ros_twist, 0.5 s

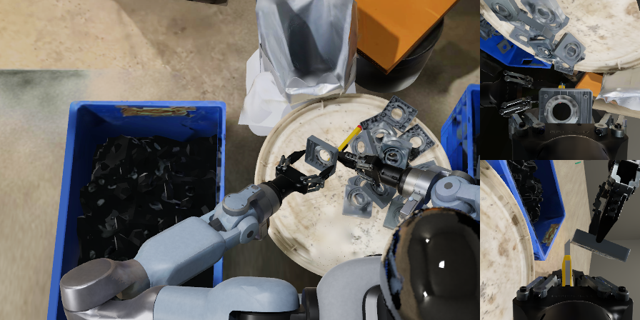R 453 12 198, 49 81 -33, 22 25 94, 16. L 430 63 235, 64 -68 -37, 60 73 -31, 80. Camera -153 253 1718, 36 0 -93, 0 -100 0

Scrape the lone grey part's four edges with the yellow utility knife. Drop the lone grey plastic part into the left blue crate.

right_twist: {linear: {x: -0.021, y: -0.027, z: 0.011}, angular: {x: 0.00, y: 0.00, z: 0.00}}
right_gripper: {position: 0.000}
left_twist: {linear: {x: 0.001, y: 0.000, z: 0.002}, angular: {x: 0.00, y: 0.00, z: 0.00}}
left_gripper: {position: 0.040}
